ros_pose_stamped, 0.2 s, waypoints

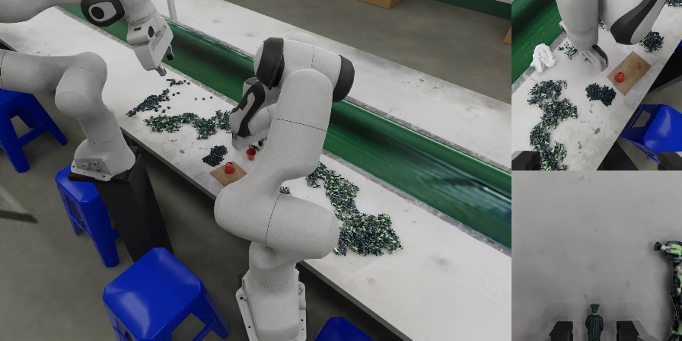R 410 46 18, 0 -1 -100, 98 -20 0, 29. L 212 237 376, 17 -20 -96, -80 -60 -1, 78. Camera -339 -629 941, 51 46 -73, 67 -74 -1
right_pose: {position: {x: 0.4104, y: 0.0459, z: 0.0181}, orientation: {x: 0.775, y: 0.632, z: -0.004, w: 0.005}}
right_gripper: {position: 0.0291}
left_pose: {position: {x: 0.2119, y: 0.2371, z: 0.3764}, orientation: {x: 0.886, y: -0.444, z: 0.121, w: 0.054}}
left_gripper: {position: 0.0777}

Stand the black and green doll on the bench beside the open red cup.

right_pose: {position: {x: 0.4136, y: 0.0526, z: 0.0042}, orientation: {x: 0.779, y: 0.628, z: 0.002, w: -0.004}}
right_gripper: {position: 0.0296}
left_pose: {position: {x: 0.2112, y: 0.2370, z: 0.3761}, orientation: {x: 0.888, y: -0.440, z: 0.122, w: 0.054}}
